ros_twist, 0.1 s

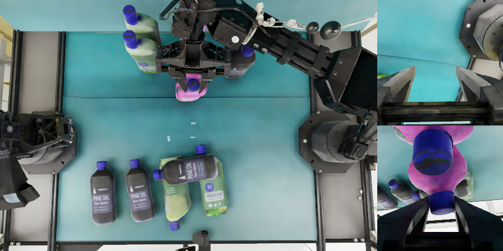R 131 -11 213, -45 -1 -89, -8 -100 5, 28. L 14 293 243, 0 0 -100, -15 99 0, 55. Camera -2 3 701, 8 -1 -100, 0 -100 1

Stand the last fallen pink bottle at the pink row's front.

right_twist: {linear: {x: -0.009, y: -0.008, z: 0.032}, angular: {x: 0.04, y: -0.04, z: 0.01}}
right_gripper: {position: 0.055}
left_twist: {linear: {x: 0.000, y: 0.000, z: 0.000}, angular: {x: 0.00, y: 0.00, z: 0.00}}
left_gripper: {position: 0.055}
